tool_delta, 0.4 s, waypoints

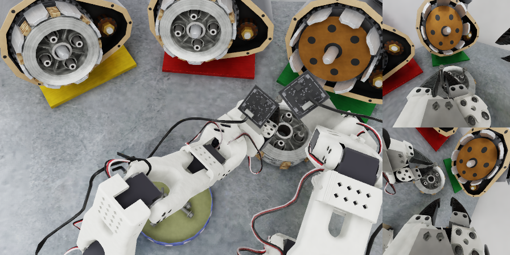R 194 433 202, 22 79 57, 74 -52 42, 22. L 138 492 257, 69 32 65, 69 0 -73, 5. Camera 567, 1 91 42, 100 -1 0

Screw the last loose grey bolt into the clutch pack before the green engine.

R523497508515501412501 L488503495500504500499
